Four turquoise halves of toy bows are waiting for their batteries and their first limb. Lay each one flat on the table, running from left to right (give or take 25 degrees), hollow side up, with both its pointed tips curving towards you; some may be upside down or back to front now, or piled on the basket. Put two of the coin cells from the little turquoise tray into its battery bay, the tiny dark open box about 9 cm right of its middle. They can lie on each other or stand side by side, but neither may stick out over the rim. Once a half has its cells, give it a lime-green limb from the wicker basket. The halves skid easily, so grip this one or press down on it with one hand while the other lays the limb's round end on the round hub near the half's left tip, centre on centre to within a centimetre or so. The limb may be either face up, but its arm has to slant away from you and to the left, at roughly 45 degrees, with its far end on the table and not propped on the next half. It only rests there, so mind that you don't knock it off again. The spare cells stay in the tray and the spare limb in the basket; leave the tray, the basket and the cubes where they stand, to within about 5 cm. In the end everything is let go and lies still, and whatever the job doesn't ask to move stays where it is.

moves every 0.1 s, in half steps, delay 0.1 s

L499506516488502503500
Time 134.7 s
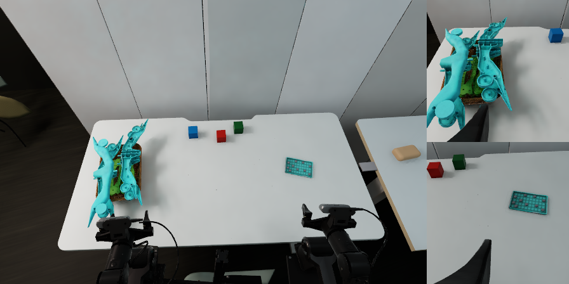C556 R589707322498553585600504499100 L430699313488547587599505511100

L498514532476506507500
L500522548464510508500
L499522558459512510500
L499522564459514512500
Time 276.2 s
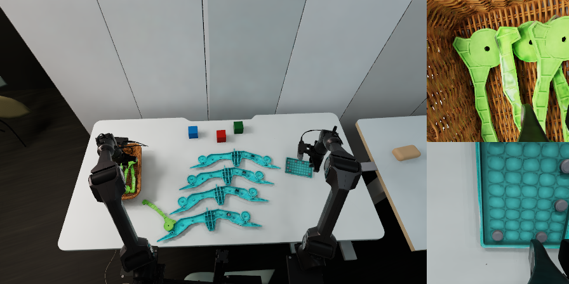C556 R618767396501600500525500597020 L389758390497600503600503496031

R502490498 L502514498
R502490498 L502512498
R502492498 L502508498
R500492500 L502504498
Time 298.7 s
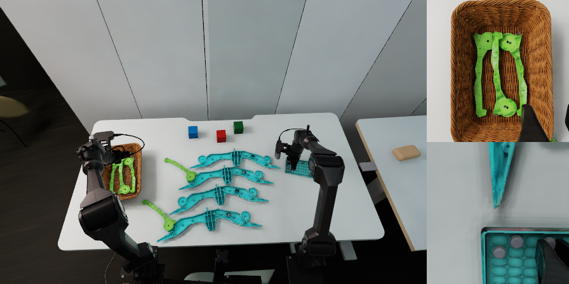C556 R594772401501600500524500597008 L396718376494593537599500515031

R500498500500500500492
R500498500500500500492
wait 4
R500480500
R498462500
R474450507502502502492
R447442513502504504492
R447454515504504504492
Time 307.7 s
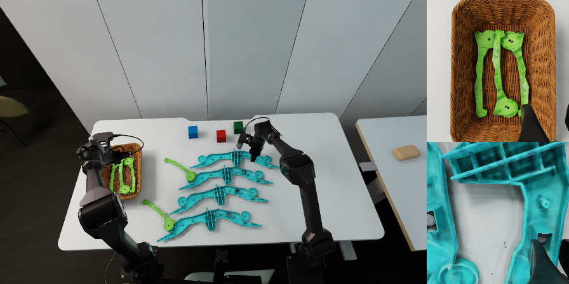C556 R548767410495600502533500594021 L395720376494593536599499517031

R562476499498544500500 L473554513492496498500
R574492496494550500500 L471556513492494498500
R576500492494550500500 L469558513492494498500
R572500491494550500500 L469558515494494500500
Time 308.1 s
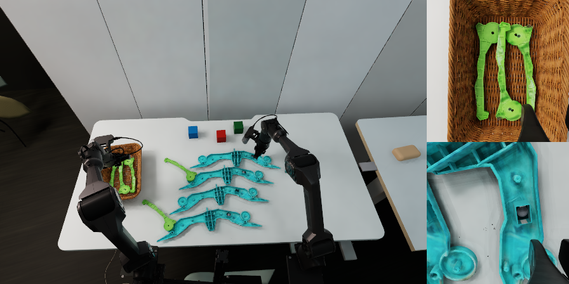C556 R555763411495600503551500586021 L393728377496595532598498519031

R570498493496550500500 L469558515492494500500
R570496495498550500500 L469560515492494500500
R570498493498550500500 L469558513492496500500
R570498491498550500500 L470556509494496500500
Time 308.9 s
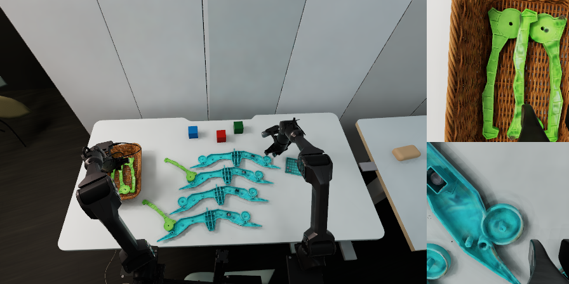C556 R577765409497600501590502544021 L386747380497597524597497525031

R569498483500550500500 L486544503
R567498481498550498500 L490544502
R565498479498550498500 L494544498498502500500
R563498477498548498500 L498544494
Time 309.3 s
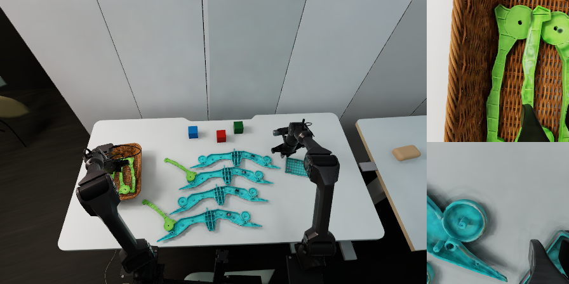C556 R588766407498600501598502518021 L384753381496597524597498526031

R547496482500534500500 L498534494
R541494484500528500500 L498528496
R535494484500526500500 L500524496
R533496484500526500500 L500524496
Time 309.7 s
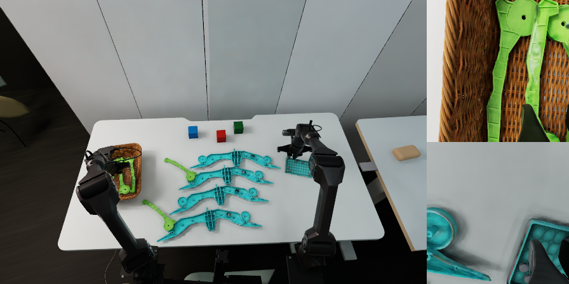C556 R595766405499600501600501498021 L384756381496597524597498526031

R531496485500524500500 L500522494
R521496489500516498500 L500518496
R519494489500512498500 L500518496
R519494489500512498500 L502520494
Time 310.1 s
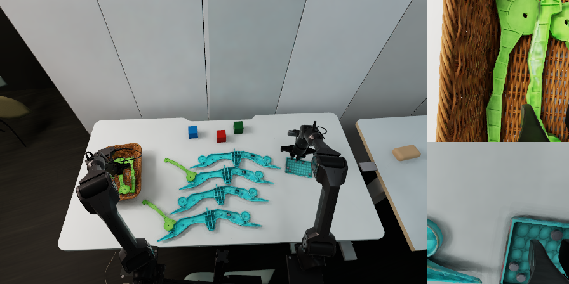C556 R599766404499600501599501487021 L384758380496597524597498526031

R523494487498514500500 L502522494
R525494485498516500500 L500522494
R523496485498516500500 L500520496
R515496487498510500500 L500518496
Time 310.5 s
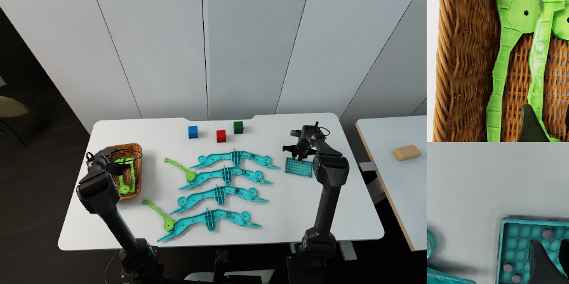C556 R601767403499600501598501480021 L384759380496597524597498526031

R511494488500506500500 L502514496
R506494490 L502514494
R504494492 L502512494
R504494494 L500512496
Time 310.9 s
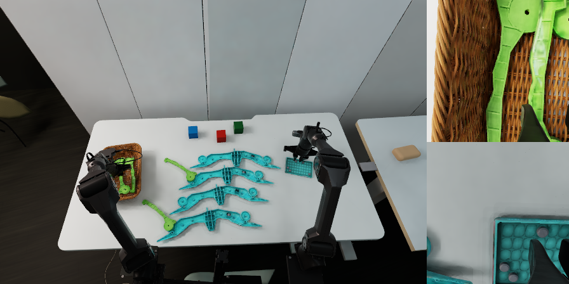C556 R602767402499600501598501478021 L384760380496597524597498526031

R504494492 L500510496
R504494494 L500506498
R502496496
hold
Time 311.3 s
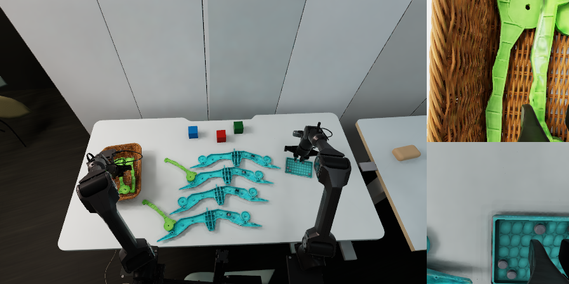C556 R603766402499600501597501477021 L384761380497597523597497525031

hold
hold
R500510502 L498512502
R498518504 L498522504
R498524504498500498500 L496524504500502502500
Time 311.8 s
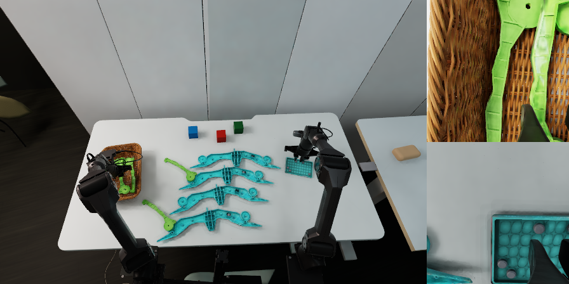C556 R603766402499600501597501477021 L384763380497597523597497525031

R496528504 L496522506
R496532502 L496518506
R496530506 L498516506
R498526506 L500514506
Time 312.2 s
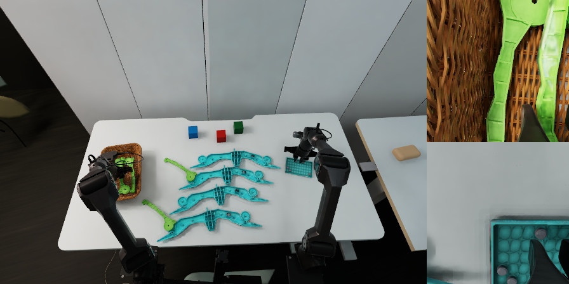C556 R603769402500600500597500475021 L383767380497597522597498525031

R498524506 L500514508
R498520506 L500512508
R498516504 L500506508
R498512504 L500500508
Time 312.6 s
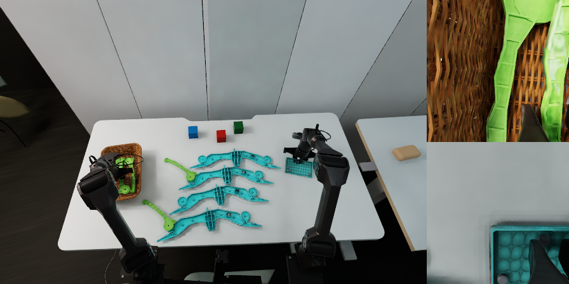C556 R603771402500600501597500475021 L383769380497598522597498525031

R498510504 L500496508
R496510502 L498496508
R496510502 L498496508
R498508504 L498496506
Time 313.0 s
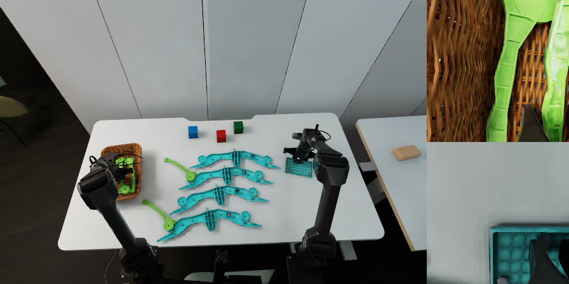C556 R603772402500600500597500475021 L383770380497597522597498525031

R498504504 L500496504
R498500504
R498498504
hold
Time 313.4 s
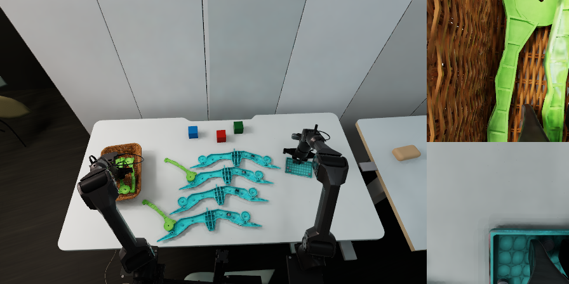C556 R603772402500600500597500476021 L383769380496597522597498525031

hold
hold
hold
R500500498500500500479 L500500500500500500469
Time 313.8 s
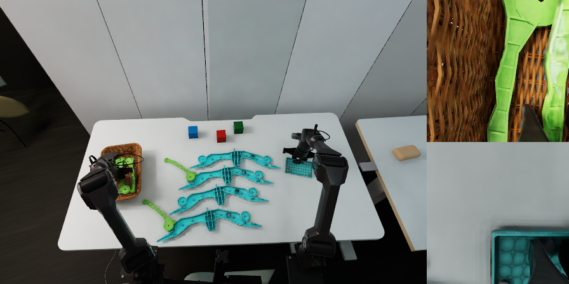C556 R603772402500600500597500476021 L383769380496597522597498525031

R500500498500500500479 L500500500500500500469
R500500498500500500492 L500500500500500500483
R500500498500500500492 L500500500500500500485
R500500498500500500492 L500500500500500500485
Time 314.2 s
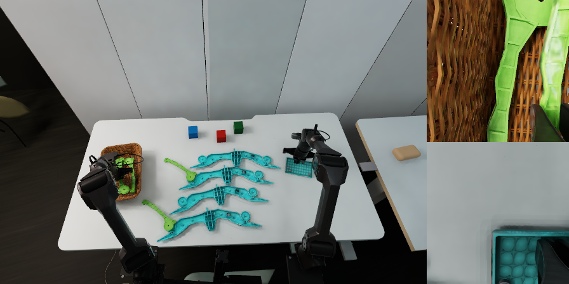C556 R603772402500600500597500476009 L383769380496597523597498525016

L500500500500500500485
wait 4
R500480498 L500478498
R498460498 L502456496
R486452501498488500492 L502430492
R472450507500476500492 L503412486
R469460511500474500492 L501426484
R461470516502464502492 L516436495
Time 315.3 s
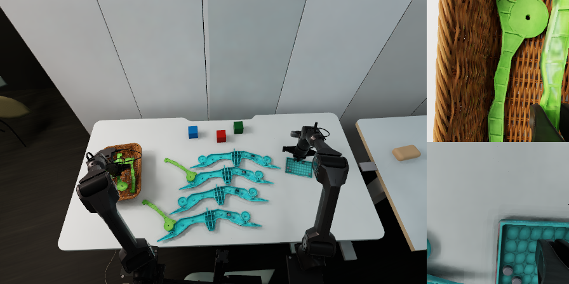C556 R600767403500600500598500482009 L383759381496597525597498524016

R455478520502458502492 L534442508496498496490
R451482520502456502492 L551458526496496496490
R449486518502460502492 L566476539494494494490
R455492512500466502492 L566490539494494496490
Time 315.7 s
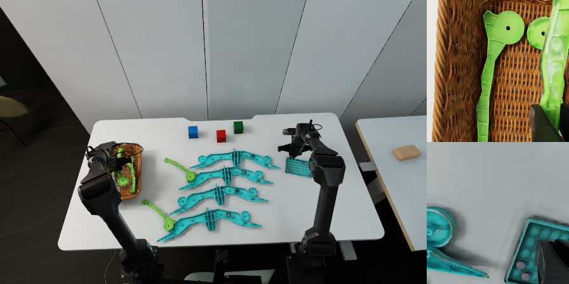C556 R594764406500600502600500503009 L388751385497597524597496525016

R457496510498466502492 L568502537494494496490
R457498510498466502492 L570510535492494496490
R457498510498466502492 L570514535492492496490
R456496508500466502492 L572512534492492496490
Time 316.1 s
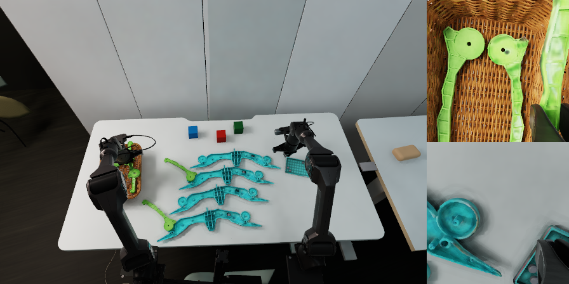C556 R588764407500600502598500522009 L400749393499597524596494528016

R456496508500466502492 L573512532492492496490
R456496508500468502492 L573512528492492496490
R456496508498466502492 L575512528492492496490
R454496506498466502492 L575512526492492498490
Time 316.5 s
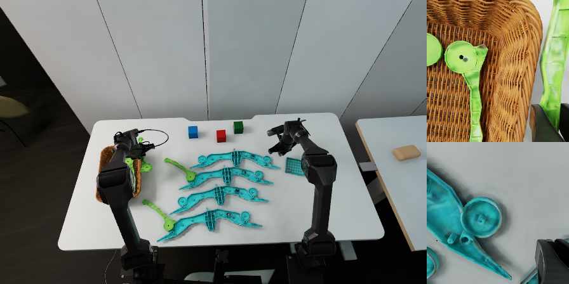C556 R581763409499600503592500539009 L413751400500597523595492532016

R454496504498466502492 L575512524492492498490
R454496504500466504492 L575514524492488498490
R454496504500466504492 L575514524492486498490
R454496504500466504492 L573514524492486500490
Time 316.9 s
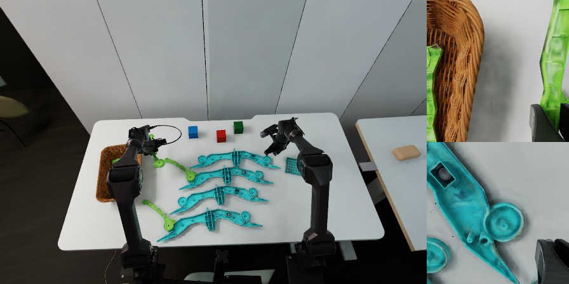C556 R575763410499600503584500555009 L426752406501598522593491536016

R454496502498466502492 L573516524492482500490
R452496500498466502492 L573518522492480502490
R454496500498468502492 L571518519492478502490
R454496500500466502492 L573520516494478502490
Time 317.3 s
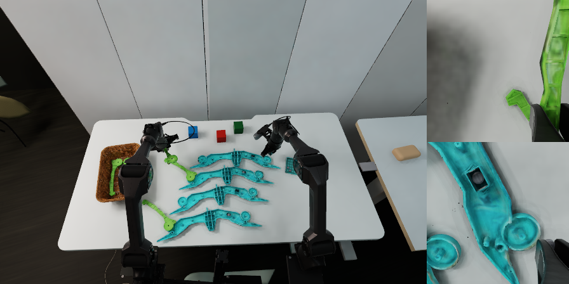C556 R568763410498600503572500569009 L439754412500598520589490544016

R452496500500466502492 L573520514494476502490
R452496498500466502492 L572520511494476502490
R450496498500464502492 L572520509494474502490
R452496498498466502492 L568520505496474504490
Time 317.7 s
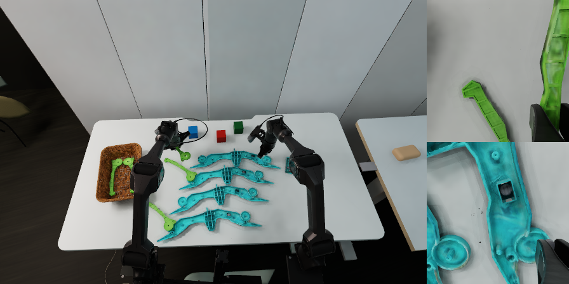C556 R561762410497600503559499581009 L453756416499598519583490554016

R456496496498468502492 L560520501496476504490
R468498496498478504492 L534516498496484504490
R468502496498480504492 L522518495496488504490
R466504498498480502492 L514522497496488506490
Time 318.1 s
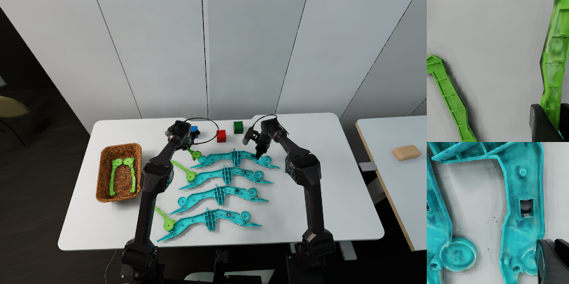C556 R555762410497600503545499589009 L464759417497598519577490563016

R464506498500478502492 L514522497496488506490
R466504496498480502492 L514522495496490506490
R478502499498486502492 L504514492496494504490
R484506501498492502492 L496514494498496504490
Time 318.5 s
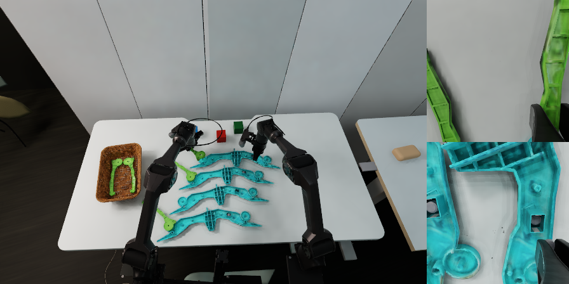C556 R551763410496600502536499593009 L468762418496598519574490566016

R488510499 L490516494498498504490
R488514499 L490522494496498506490
R486514501 L490524496498498506490
R484514501 L490526498
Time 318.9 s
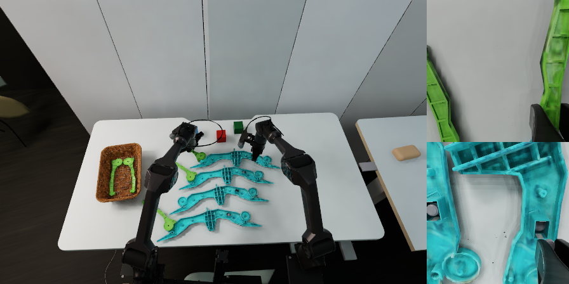C556 R550765409497600501534500594009 L468764417495598517574492567016

R486508501 L492518498
R490504504 L494512498
R492500506 L492510496
R492498506 L492508496
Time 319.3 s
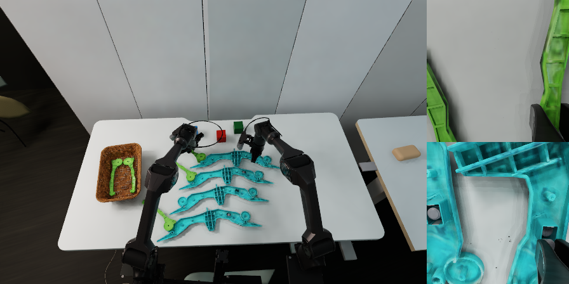C556 R549767409497600500534501594009 L468766417495598518574492567016

R492498506 L492508496
R492498506 L492508496
R494498504 L494506496
R496500502 L496504498
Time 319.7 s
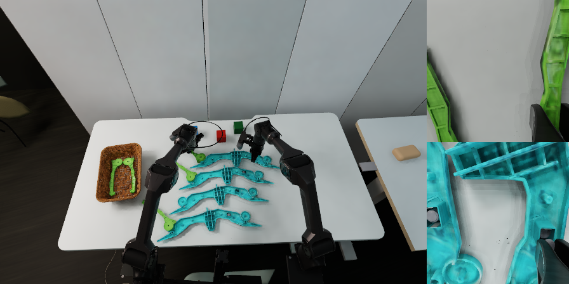C556 R549767409496600501534501594009 L467766417494598518573493567016

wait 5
R498500498
R496500498
R496502498
R496506500
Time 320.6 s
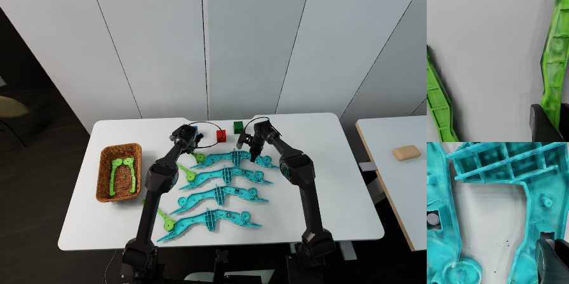C556 R548767409495600501533501594009 L467767417493598517573493568016

R498508502
R498510502
R498506502
R498504502
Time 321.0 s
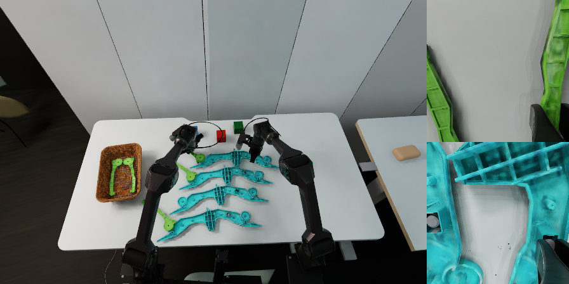C556 R548768409496600500533501594009 L467767417493598517573493568016

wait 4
R500504502
R500506502
hold
hold
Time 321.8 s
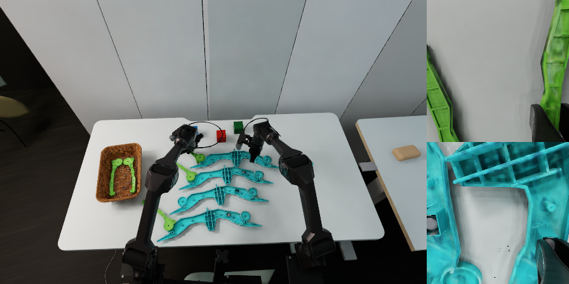C556 R548768410495600501533501594009 L467767417493598517573493568016

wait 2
R500502500500500500523 L498504500498498498490
R500502500500500500523 L494508500498494496490
R502504498500500500517 L494508500
R502500498 L494504500
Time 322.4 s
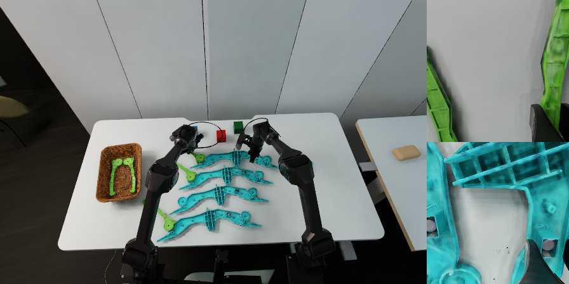C556 R547769410495600501533501594029 L467767417493598517573494568016

R496498500 L496502500
R490500502 L496502500
R490500502 L496502500
R492504500 L496502500
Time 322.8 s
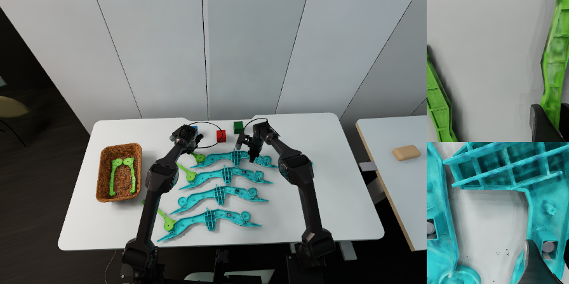C556 R547769410495600501533500594030 L467768417493598517573494568016

R494508498 L496502500
R496512498
R496518498
R498516496
